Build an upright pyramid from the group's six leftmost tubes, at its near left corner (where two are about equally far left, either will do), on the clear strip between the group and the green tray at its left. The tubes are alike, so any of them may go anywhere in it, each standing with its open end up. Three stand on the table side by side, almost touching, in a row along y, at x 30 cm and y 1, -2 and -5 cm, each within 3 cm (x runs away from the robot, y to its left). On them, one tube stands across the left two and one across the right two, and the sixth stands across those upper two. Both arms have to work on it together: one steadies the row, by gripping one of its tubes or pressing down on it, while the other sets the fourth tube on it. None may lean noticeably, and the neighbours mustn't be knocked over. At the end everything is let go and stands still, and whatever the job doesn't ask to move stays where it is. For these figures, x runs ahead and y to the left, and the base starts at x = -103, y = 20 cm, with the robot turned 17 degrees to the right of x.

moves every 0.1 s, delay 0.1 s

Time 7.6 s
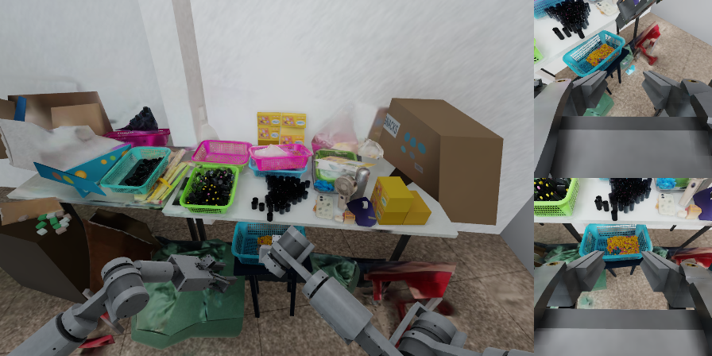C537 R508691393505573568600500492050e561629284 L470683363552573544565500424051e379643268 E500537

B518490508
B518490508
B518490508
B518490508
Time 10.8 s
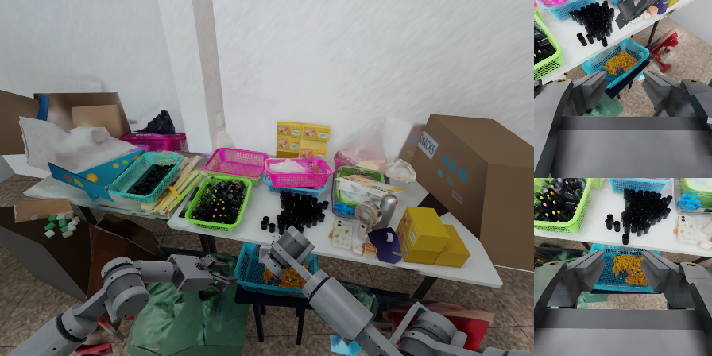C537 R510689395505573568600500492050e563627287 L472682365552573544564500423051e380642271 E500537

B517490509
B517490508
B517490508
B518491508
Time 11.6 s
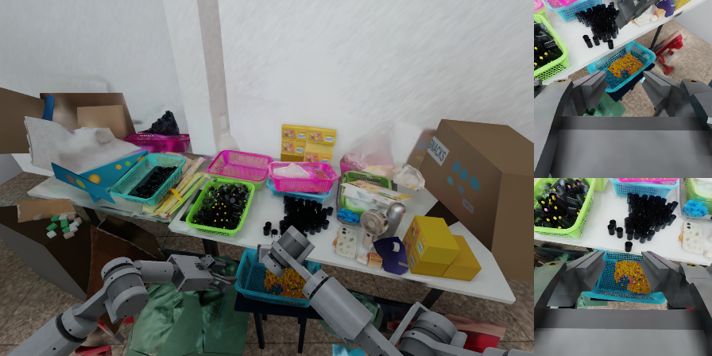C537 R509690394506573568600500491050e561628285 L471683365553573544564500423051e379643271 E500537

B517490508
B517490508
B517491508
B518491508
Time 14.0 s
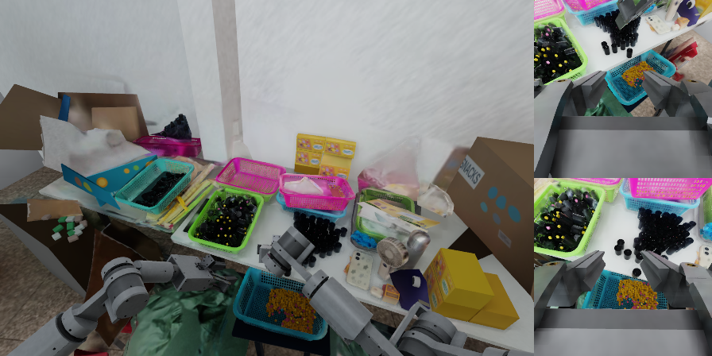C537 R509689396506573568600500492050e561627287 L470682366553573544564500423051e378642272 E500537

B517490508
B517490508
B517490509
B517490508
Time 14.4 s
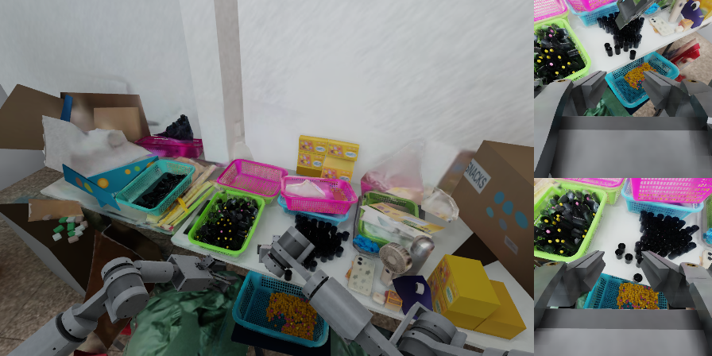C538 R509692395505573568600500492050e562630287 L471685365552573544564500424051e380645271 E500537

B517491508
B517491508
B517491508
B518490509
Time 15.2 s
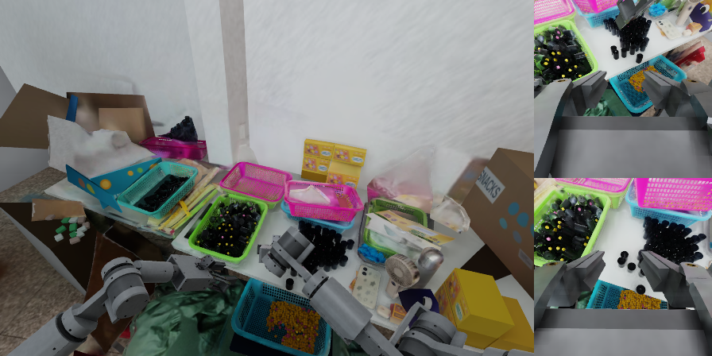C537 R509688396506573568600500491050e561626287 L470680366553573544564500423051e378640273 E500537

B517491508
B517491508
B517491508
B517491508
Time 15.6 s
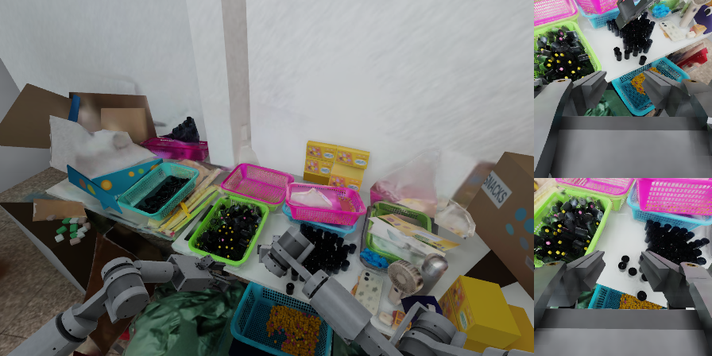C538 R510692394505573568600500492050e563630285 L472684364552573544564500423051e380644270 E500537

B518491508
B518491509
B518491508
B518491508
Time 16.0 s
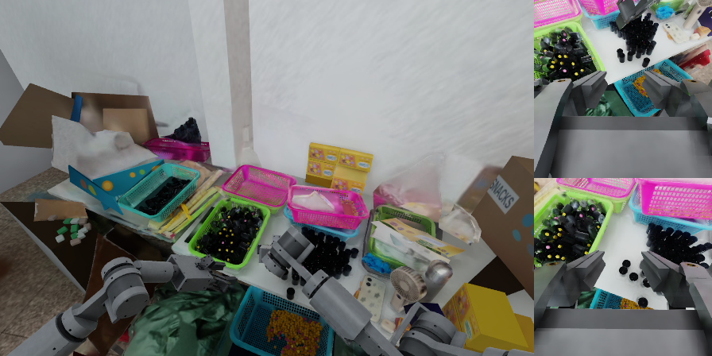C538 R510690395506573568600500491050e562628286 L472682365553573544564500423051e380642272 E500537

B518491508
B513493506
B509496504
hold
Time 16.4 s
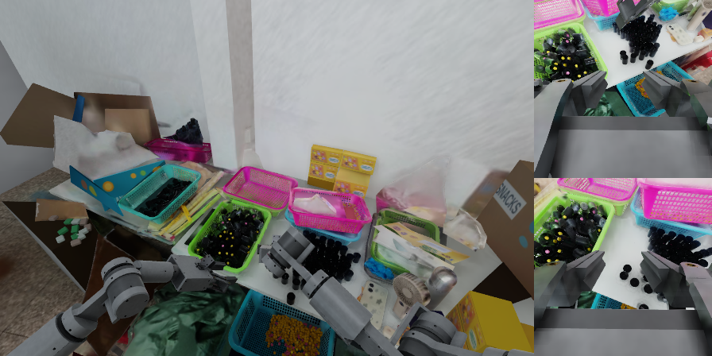C538 R509698394505573568600500492050e561636285 L471690364553573544564500423051e379650270 E500537

hold
hold
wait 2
R499507500e499506501 L500506500e499507500
R500514500e499513501 L500514500e499514499
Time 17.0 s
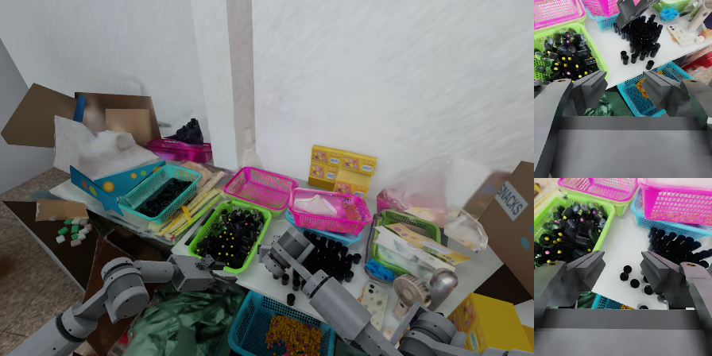C538 R509698393506573568600500492050e561637284 L471691364553573544564500423051e379651270 E500537

R500517500e499517500 L500518500e499518499
R500517500e499517501 L500517500e499518499
R500518500e499517501 L500517500e499518499
R500518500e499517501 L500517500e499518499
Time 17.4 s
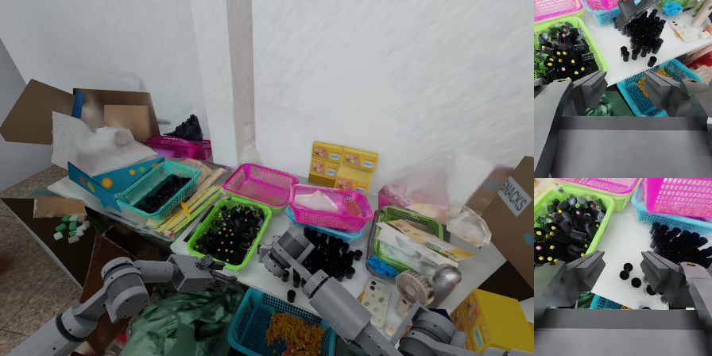C537 R508691393505573568600500492050e561630284 L470684363552573544564500423051e378644269 E500537

R500517500e499517501 L500517500e499518499
R499517500e499517501 L500518500e499518499
R500517500e499517501 L500518499e499518499
R500511500e499511500 L500511500e499512499
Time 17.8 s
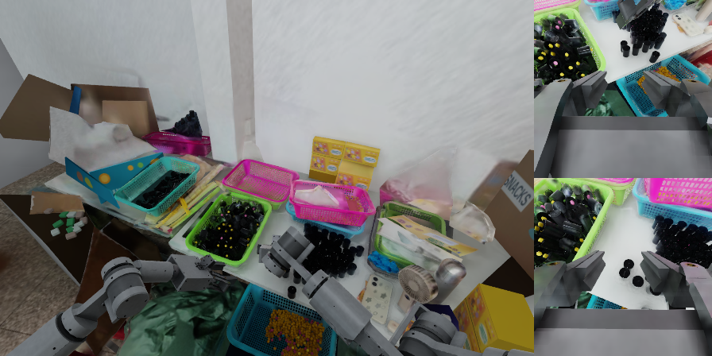C538 R510693392505573568600500492050e562630283 L471685362552573544564500423051e379645268 E500537

R500506500e499505501 L500505500e500506500
R500503500e499503501 L500503500e499504499
R500503500e499504500 L500503500e500505500
R500502500e499505500 L500503500e500506500
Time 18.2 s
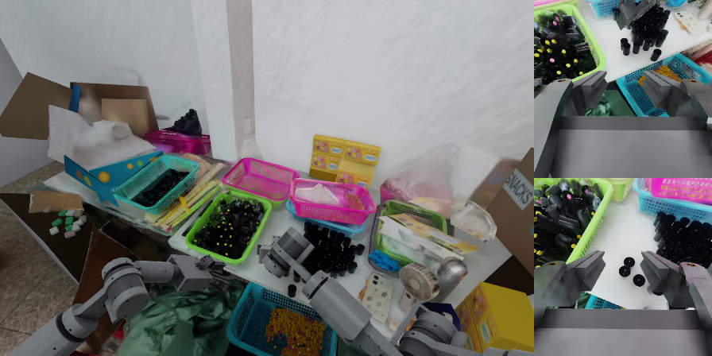C538 R508690394505573568600500492050e561628285 L470683365553573544564500424051e378642270 E500537

R500503500e499504501 L500503500e499505500
R500503500e499503501 L500502500e499504500
R499503500e499504501 L500502500e500505500
R500502500e499505501 L500503500e500506500
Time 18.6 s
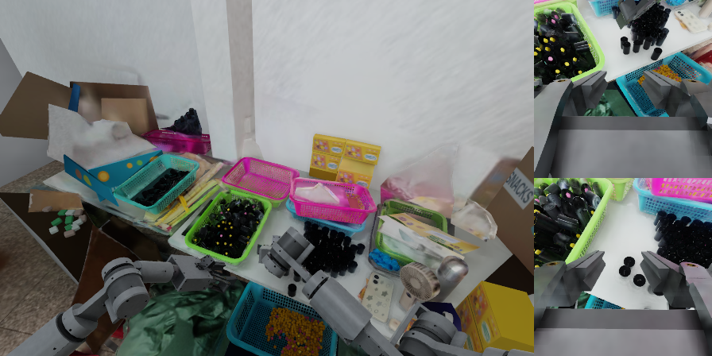C538 R508690394505573568600500492050e561628285 L470683365552573544564500424051e378642270 E500537

R500503500e499504500 L500504500e499504500
R500503500e499503500 L500503500e499503500
R500503500e499504500 L500503500e499504499
R500503500e499504501 L500503500e500505500
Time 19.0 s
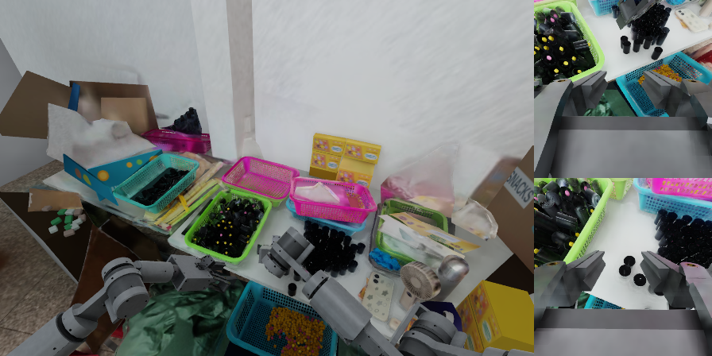C538 R508690394505573568600500492050e561628285 L470682365552573544564500424051e378642270 E500537

R500502500e499505501 L500502499e500506500
R500503500e499504501 L500502500e499505500
Re499502500 Le499503500
Re499502500 Le500503500
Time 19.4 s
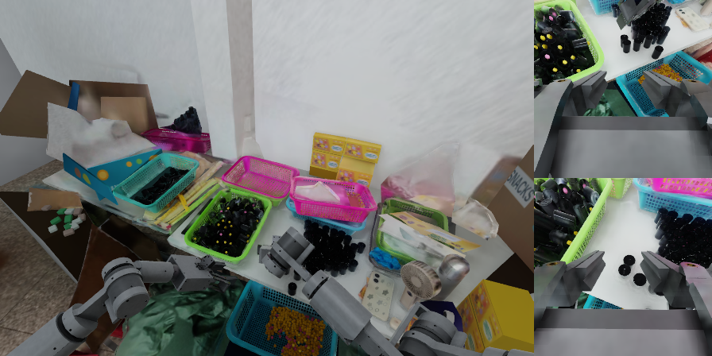C538 R507694392505573568600500492050e560631283 L469686362552573544565500424051e377646268 E500537

Re499502501 Le500503500
Re499502501 Le499503500
Re498502500 Le499503500
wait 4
R501504499500502500500
R503507498500504500500
R506514496500505500500
R509521495500507500500e505500512
R507521503500504500500e507498520
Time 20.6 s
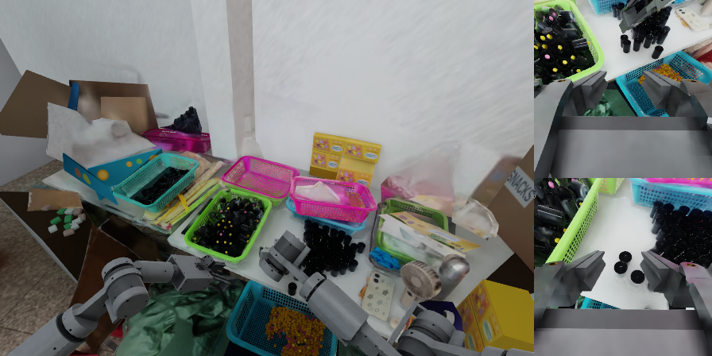C538 R509699390510573567599501484050e559631284 L469686362552573544565500424051e377646268 E500537

R505517512
R503511510
R501507506
R500503503e502497510
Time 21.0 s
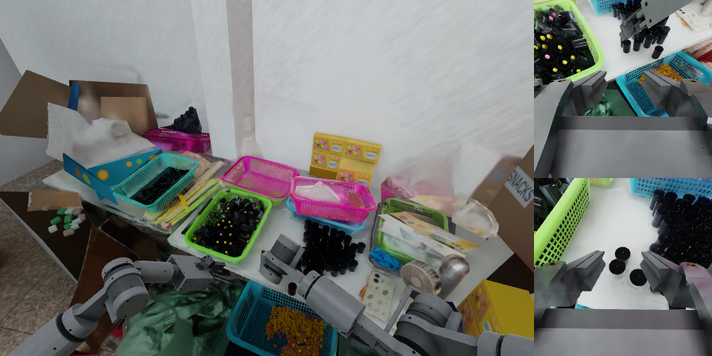C538 R511705393511573567598501483050e561630289 L469686362552573544565500424051e377646268 E500537

Re502498508
hold
hold
hold
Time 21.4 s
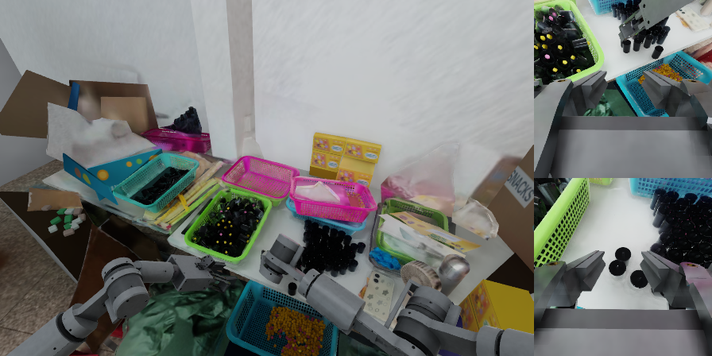C538 R511706394511573567599501483050e561629291 L469686362552573544565500424051e377646268 E500537

R501504503
R502507507
R502510509
R502511510
R502510509e498491515
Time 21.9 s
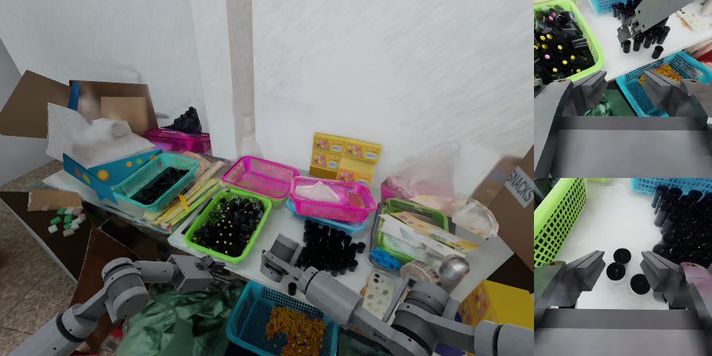C538 R511709396511573567598501483050e561628294 L469686362552573544565500424051e377646268 E500537

R501508508e498491514
R501506507
R500505505
R500504503
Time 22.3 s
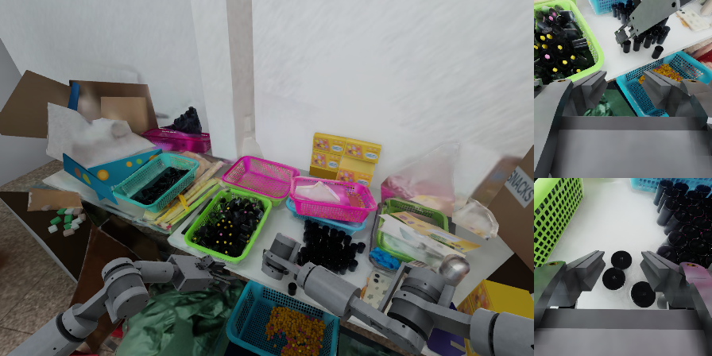C538 R512713400511573567598501483050e560625298 L469686362552573544565500424051e377646268 E500537

R500502502
R500501501500501500470
R500501501500501500470
R499500501500500500480
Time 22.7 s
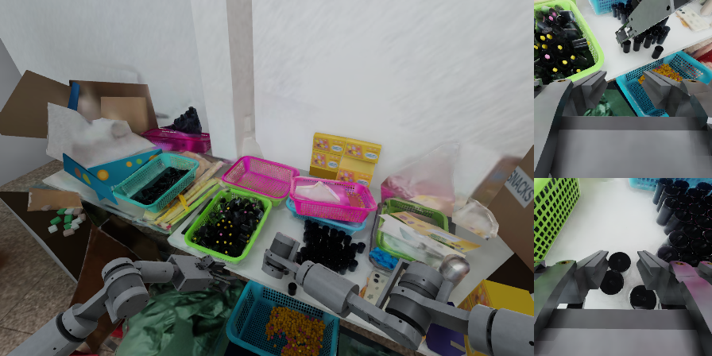C538 R513714401512573567598501482033e559624299 L469686362552573544565500424051e377646268 E500537

R500500500500500500495
R500500499500500500495
R500500500500500500495
R500501500500500500505
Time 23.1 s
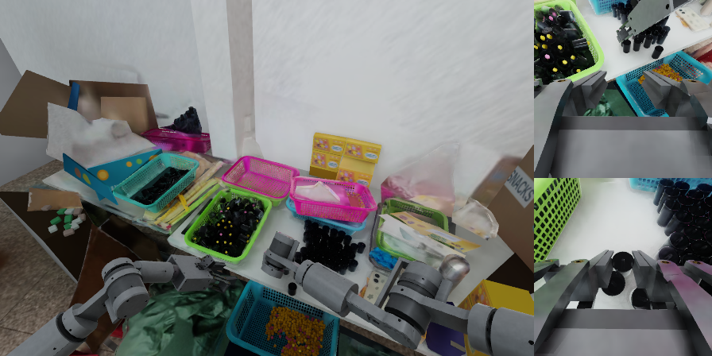C538 R513713401512573567598501482026e559624299 L469686362552573544565500424051e377646268 E500537

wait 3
R501494502
R501488503
R499484506500494500500
R498480511500488500500
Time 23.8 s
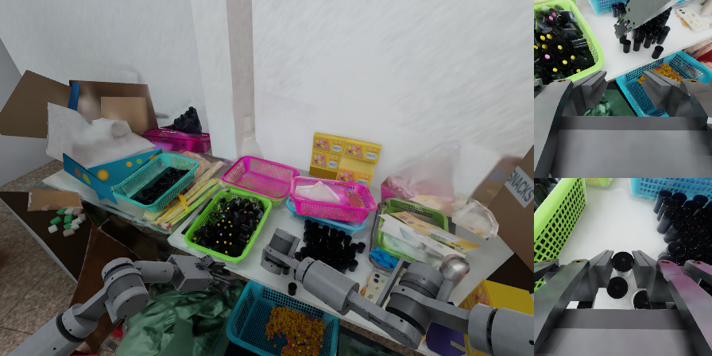C538 R511708403510573568599501485026e562625299 L468686362552573544565500424051e377646268 E500537

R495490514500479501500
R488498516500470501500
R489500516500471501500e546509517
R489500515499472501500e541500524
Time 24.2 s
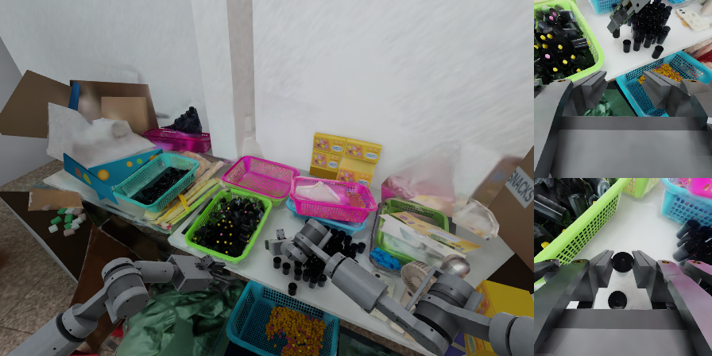C538 R507705408485573567598500522026e576632301 L469686362552573544565500424051e377646268 E500537

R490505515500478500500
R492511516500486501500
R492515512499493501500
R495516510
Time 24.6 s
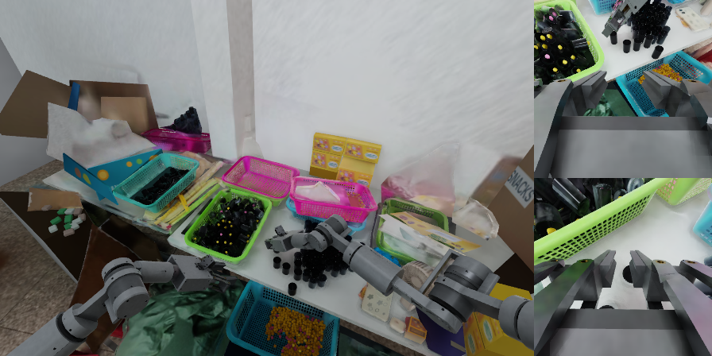C538 R503709414467573559587500549020e586630308 L469686362552573544565500424051e377646268 E500537

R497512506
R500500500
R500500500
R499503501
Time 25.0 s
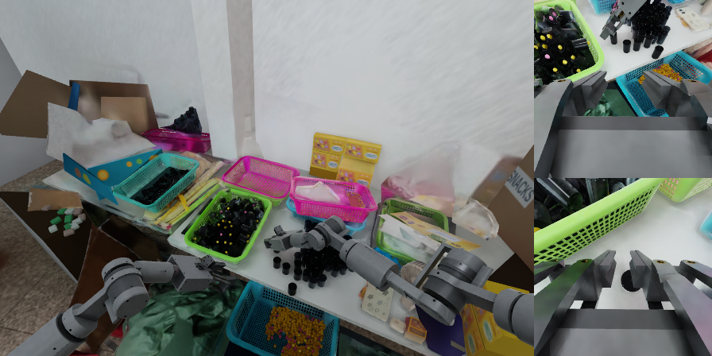C538 R502711416466573559587501550020e583628311 L469686362552573544565500424051e377646268 E500537

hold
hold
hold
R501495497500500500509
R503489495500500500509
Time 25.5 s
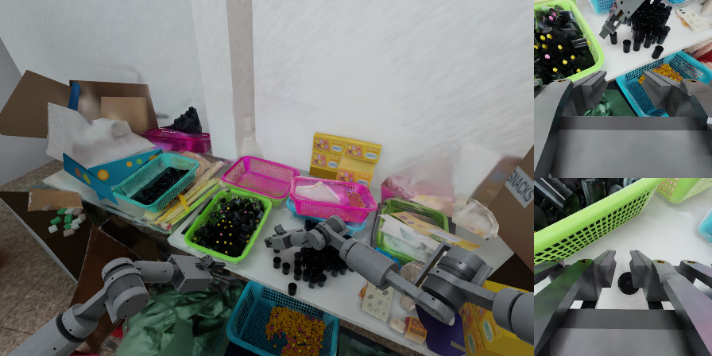C538 R502711416466573559587500549021e584628311 L469686362552573544565500424051e377646268 E500537

R510485487500500500521
R517484478500500500517
R520492476500500499515
R520499477500500499507
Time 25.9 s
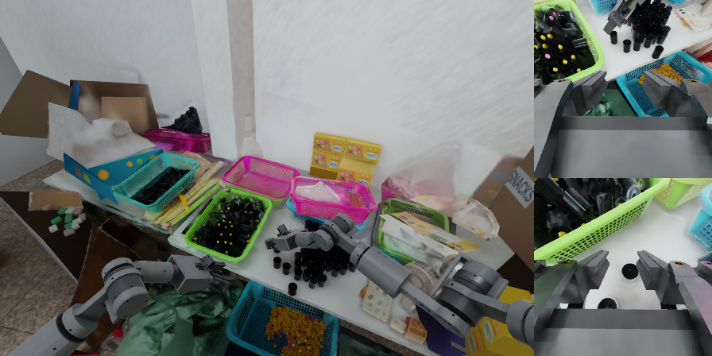C538 R506704409465573559587501550041e591633306 L469686362552573544565500424051e377646268 E500537

R515501483500500500505
R509501490
R504500496
hold
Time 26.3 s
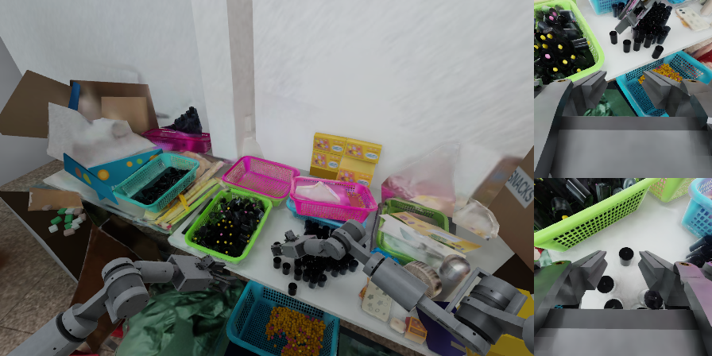C538 R511704403465573559587500550045e598637301 L469686362552573544565500424051e377646268 E500537

hold
hold
R502506502
R503510504
R499515508
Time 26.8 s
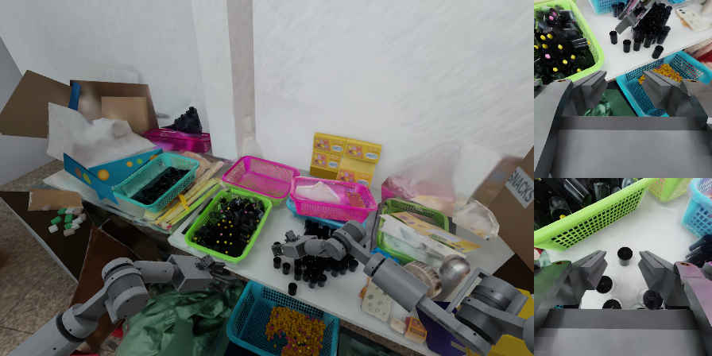C538 R511705404465572560587501550045e598637301 L469686362552573544565500424051e377646268 E500537

R495519513
R494517512
R494512510
R496508506
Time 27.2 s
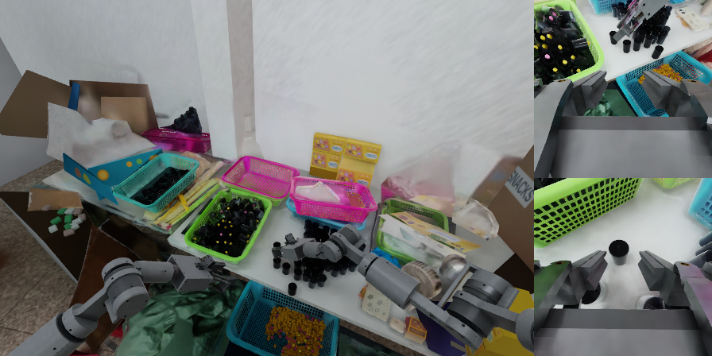C538 R511714408466573559587500549045e595635304 L469686362552573544564500424051e377646268 E500537

R497505504
R498502502500500500475
R499500500500500500475
R499500500500500500483
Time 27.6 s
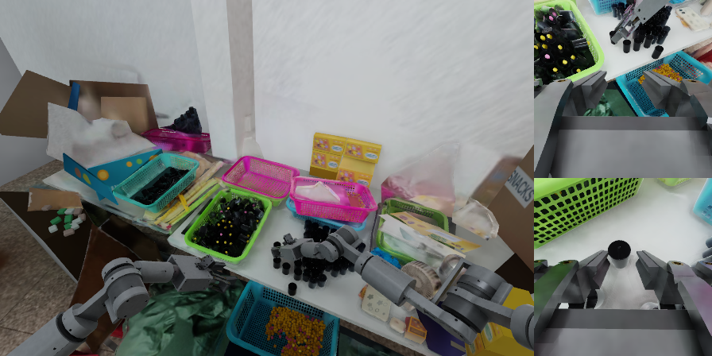C538 R510715410466573559587500549032e592634305 L469686362552573544564500424051e377646268 E500537

R500500500500500500494
R500500500500500500494
R500500500500500500494
R499496500500500500504
R500492500
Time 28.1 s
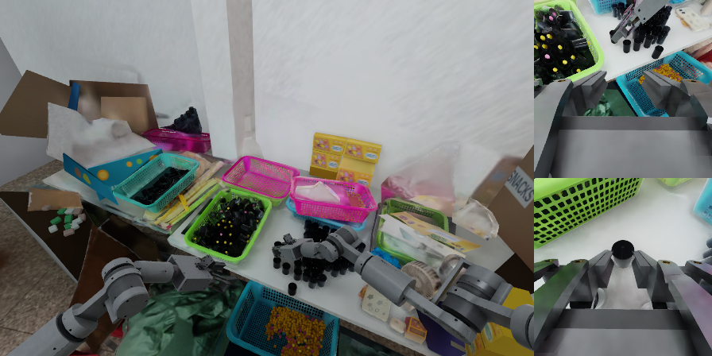C538 R510715409466573559587500549026e592634305 L469686362552573544564500424051e377646268 E500537

R496484500
R493478500
R490495504
R488514509
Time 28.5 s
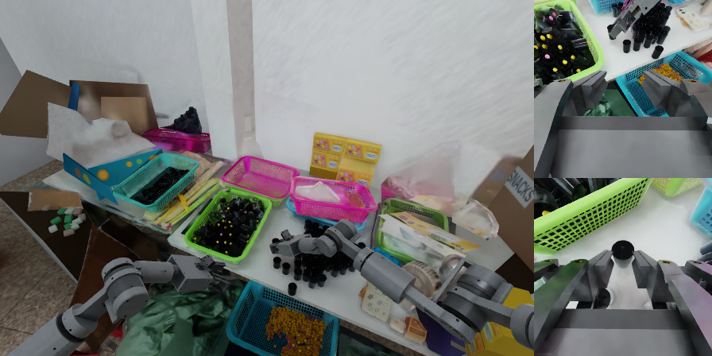C538 R508709410466573559587501549026e592634305 L469686362552573544564500424051e377646268 E500537

R491515508
R495513505
R497509504
R498506502
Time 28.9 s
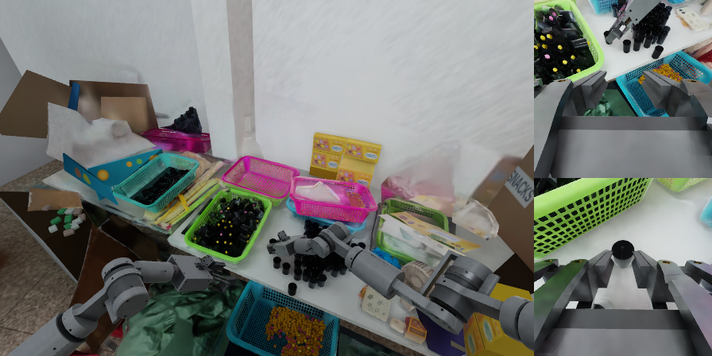C538 R505715413466573559587500549026e586631308 L469686362552573544564500424051e377646268 E500537

R499503501
hold
hold
hold
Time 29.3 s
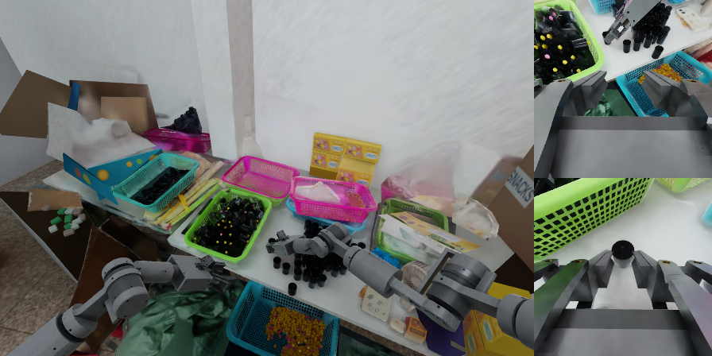C538 R504715414466573560587501549026e585630309 L469686362552573544564500424051e377646268 E500537

R500500499500500500521
R500500499500500500521
R501501500500500500516
hold
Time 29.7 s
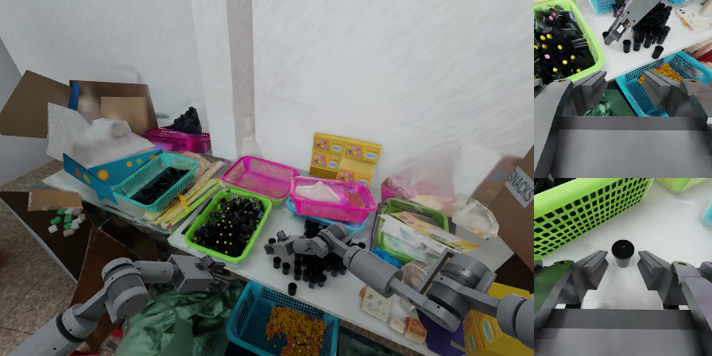C538 R504715413466573559587500549044e585630309 L469686362552573544564500424051e377646268 E500537

R500495498
R501490497
R504479491500499500500
R509472486500498500500
